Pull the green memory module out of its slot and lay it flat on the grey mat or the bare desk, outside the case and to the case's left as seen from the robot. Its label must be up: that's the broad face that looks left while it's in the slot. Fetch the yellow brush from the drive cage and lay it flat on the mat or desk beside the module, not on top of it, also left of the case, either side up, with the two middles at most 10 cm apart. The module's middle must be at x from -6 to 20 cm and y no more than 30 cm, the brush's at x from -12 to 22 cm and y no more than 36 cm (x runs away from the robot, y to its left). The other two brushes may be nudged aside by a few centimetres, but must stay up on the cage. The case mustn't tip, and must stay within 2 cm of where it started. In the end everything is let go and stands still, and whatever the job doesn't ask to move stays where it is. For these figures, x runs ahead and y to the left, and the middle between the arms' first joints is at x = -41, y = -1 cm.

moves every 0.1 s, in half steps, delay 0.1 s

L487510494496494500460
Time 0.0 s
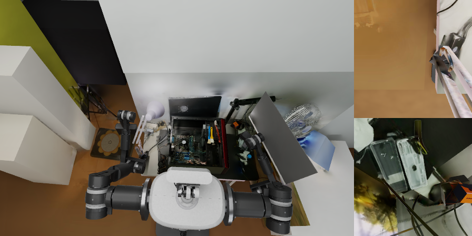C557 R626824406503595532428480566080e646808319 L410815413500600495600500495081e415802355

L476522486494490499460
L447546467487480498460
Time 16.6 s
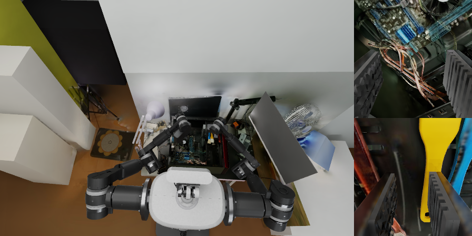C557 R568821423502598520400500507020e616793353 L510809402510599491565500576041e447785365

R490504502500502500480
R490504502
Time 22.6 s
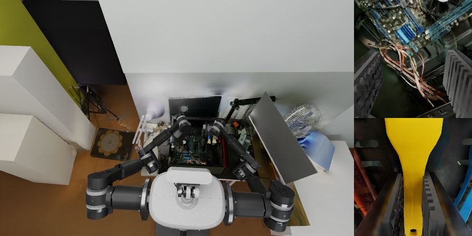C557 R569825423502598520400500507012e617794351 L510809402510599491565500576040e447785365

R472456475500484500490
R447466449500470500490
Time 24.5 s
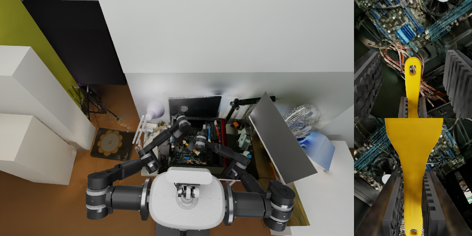C557 R522815391484598513434499425012e601790355 L510809402510599491565500576037e447785365

L512524490500502500495e475500514
L512530488e466498519
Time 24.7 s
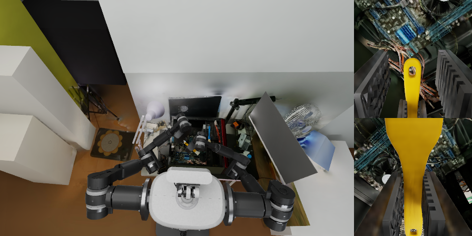C557 R522815391484598513434499425012e601790355 L512811401510599491565500576030e446785365

L503528495
L504522493
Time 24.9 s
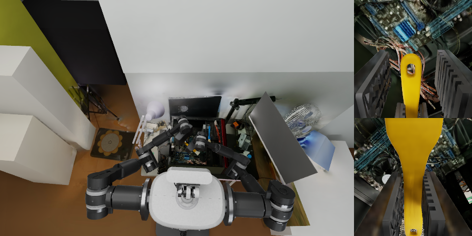C557 R522815391484598513434500425012e601790355 L513814400510599491566500575029e443785367

L503512495500500500471e487496509
L501504498500500500471e487492513
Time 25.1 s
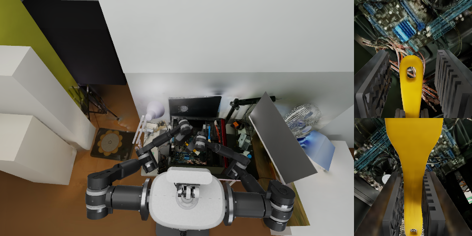C557 R522815391484598513434500425012e601790355 L514816399510599491566500575022e442786367

L496500503499500502486
L500500500500500500486
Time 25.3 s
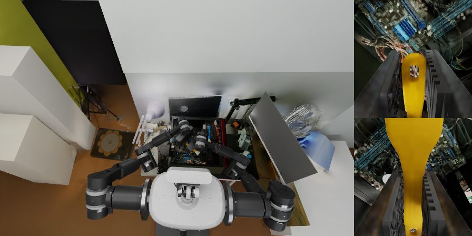C557 R522815391484598514434500425012e601790355 L514816399510599491566500575015e441785368

L500500500500500500486
hold
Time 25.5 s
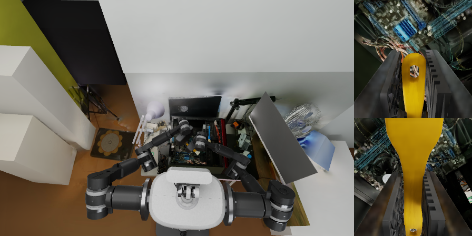C557 R522815391484598514434500425012e601790355 L514816399510599491566500575015e441785368

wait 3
R500500500500500500527
R500500500500500500527
R500500500500500500516
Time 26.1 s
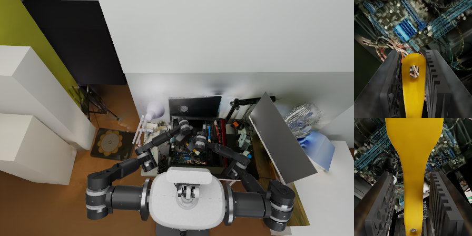C557 R522815391484598514434500425030e601790355 L514816399510599491566500575015e441785368

hold
hold
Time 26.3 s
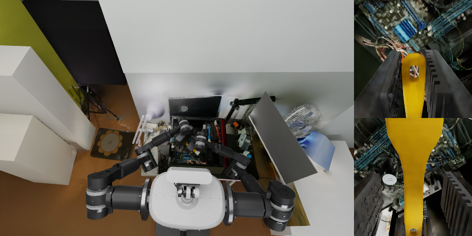C557 R522815391484598514434500425038e601790355 L514816399510599491566500575015e441785368

hold
R504488497
R506474496
R528460494502510501500 L484498505503508504490
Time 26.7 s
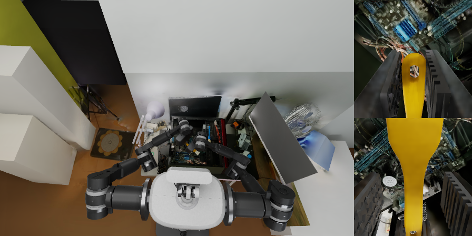C557 R523814390485598513434500425038e601790355 L514816399510599491566500575015e441785368

R552448494502520501500 L467496508503516508490e467480531
R570464499501530503500e541500502 L428490509502532514490e447476539
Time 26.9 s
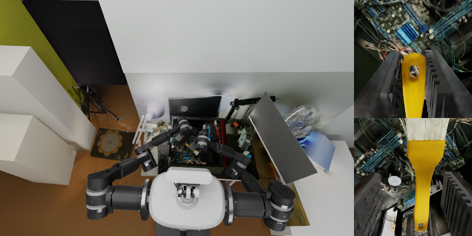C557 R527809389486598514430500429038e602789356 L511816399508599491569502573015e439784370

R583484503503538504500e554512491 L390486515505546521490
R567496504502526501500 L372490497501552521490
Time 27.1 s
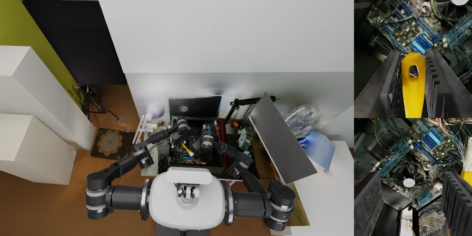C557 R534805390486598517421500438038e606789356 L502815399500600491579506561015e434782373

R539500502500516500500 L363494479497556521490
R517500502500508500500 L364502469496556518490e425530490
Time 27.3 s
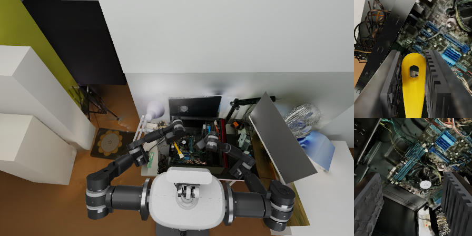C557 R541805390488597519416500445038e610790355 L489813398490599491590512543015e426782376

L364508464494554517490e426544474
L383540453493548510490
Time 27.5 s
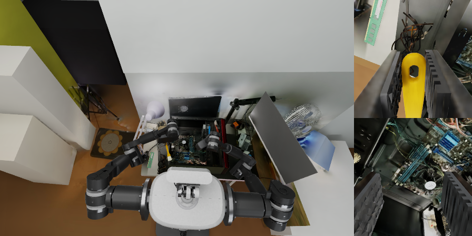C557 R542805390489597519415500447038e610791355 L474813395481598493596520522015e417784375

L390568452495540506490
L417600457495524502490e418574426
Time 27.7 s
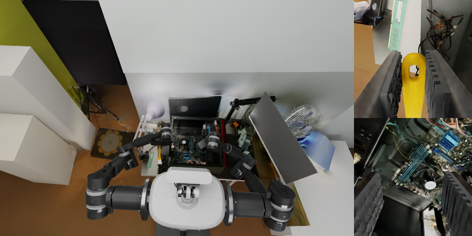C557 R542805391489597519415500447038e610791355 L462818390478597494597523504015e408789371

L447624463496510496490e443588403
L472640462493502492490
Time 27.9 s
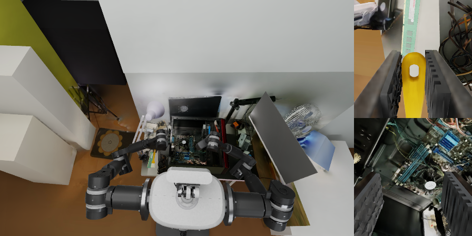C557 R542805391489597519415500447038e610791355 L455829387477597496597522496015e399796364

L477644473494500490490
L484622501498500490490e474550421
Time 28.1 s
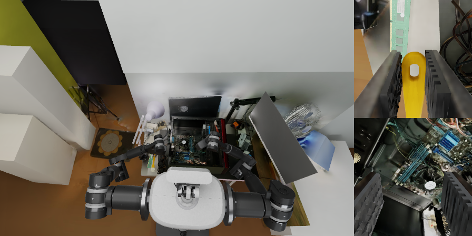C557 R542805391488597519415500447038e610791355 L453843384482598494598517495015e394803355

L492602521500498491490e500546428
Re492506494 L504574511497496492490
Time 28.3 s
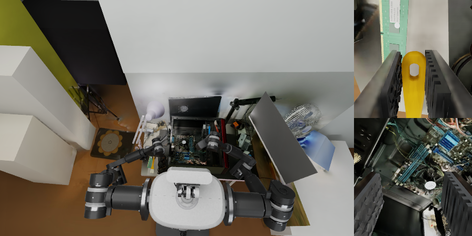C557 R542805391488597519415500447038e610791355 L451856386485599495599514494015e391807348

Re492506494 L501544507500500496490
L499532506e513518473
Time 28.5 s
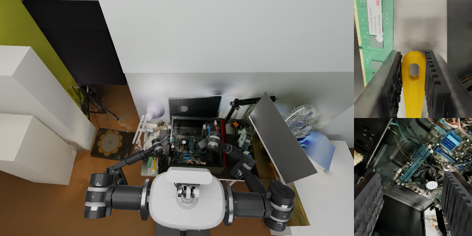C557 R543805391489597519415501447038e610791354 L452862387488599494599511495015e391810344

L498528499e522520469
L505516494
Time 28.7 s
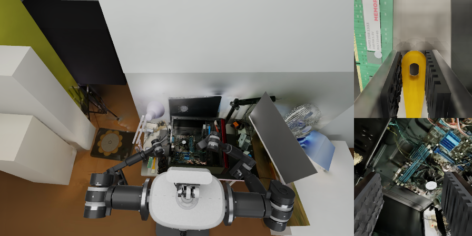C557 R542805391489597519415500447038e610791354 L451865388488599495599511494015e392811342

L502504496
hold
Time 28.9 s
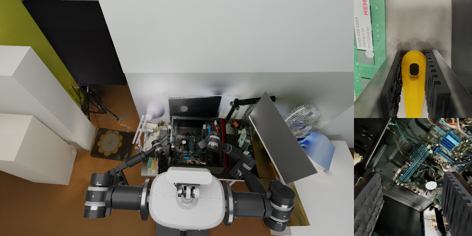C557 R542805391488597519415500447038e610791354 L452867387488599494599511495015e393812341

hold
hold
L501500498497500501514
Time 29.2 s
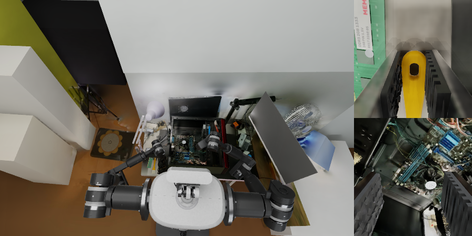C557 R542805391488597519415500447038e610792354 L452867387488599494599511495015e393812341

L502500496497498501506
L501490498
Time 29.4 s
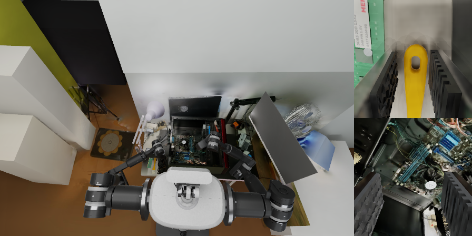C557 R542805391488597519415500447038e610792354 L452867387488599494599511495022e393812341

L501480498e519508489
L501474498e524510487
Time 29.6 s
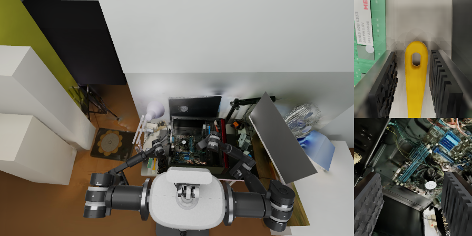C557 R542805391488597519415500447038e610792354 L452866387488599494599512495021e394812340

L504472493
L503448490500500504500
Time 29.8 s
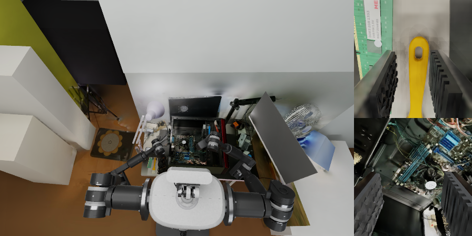C557 R542805391488597519415500447038e610792354 L452863387488599493599512495021e396813339

L501426485500500509500
L505434489e538502505
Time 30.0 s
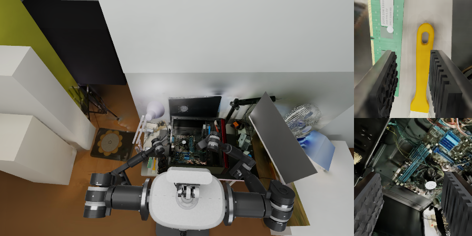C557 R542805391488597519415500447038e610792354 L451856385485599493599515496021e398813340

L505452494501500503500e535504497
L507478495
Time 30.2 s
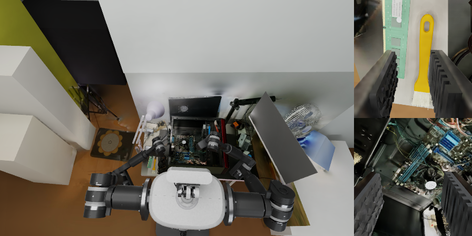C557 R542805391488597519415500447038e610792354 L451850384483598494599517496021e401813341

L504496500
hold
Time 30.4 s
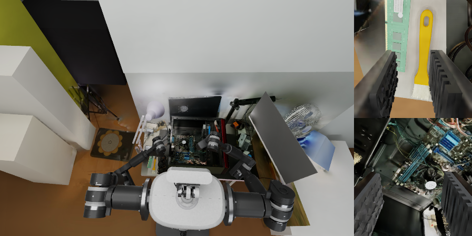C557 R542805391488597519415500447038e610792354 L452848384483598493598517496021e403813340

hold
hold
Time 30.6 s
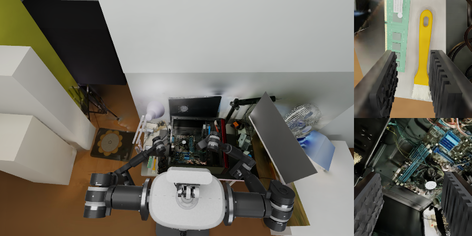C557 R542805391488597519415500447038e610792354 L452848384483598493599517496021e403813340

hold
hold
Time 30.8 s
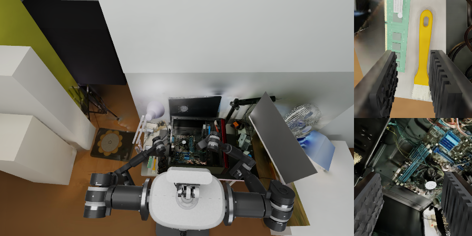C557 R542805391488597519415500447038e610792354 L452848384483598493598517496021e403813340

hold
hold
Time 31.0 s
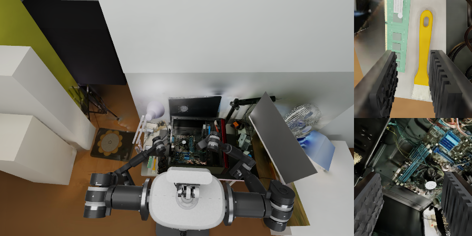C557 R542805391488597519415500447038e610792354 L452848384483598493598517496021e403813341

hold
hold
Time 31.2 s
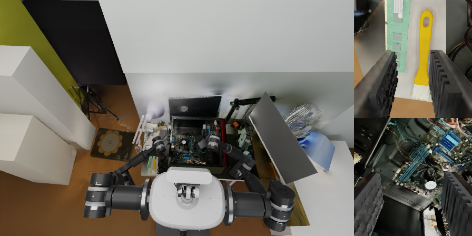C557 R542805391488597519415500447038e610792354 L452848384483598493598517496021e403813341

hold
hold
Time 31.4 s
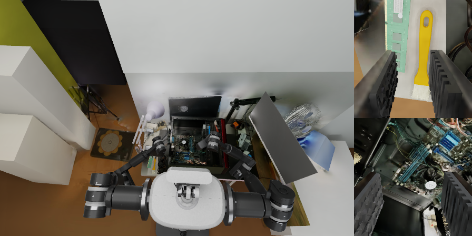C557 R542805391488597519415500447038e610792354 L452848384483598493598517496021e403813341

hold
hold
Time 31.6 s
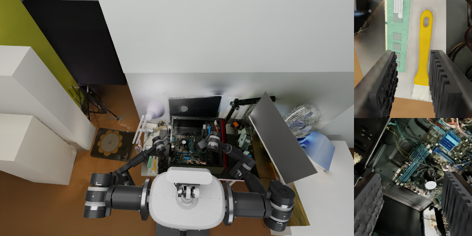C557 R542805391488597519415500447038e610792354 L452848384483598493598517496021e403813341

done
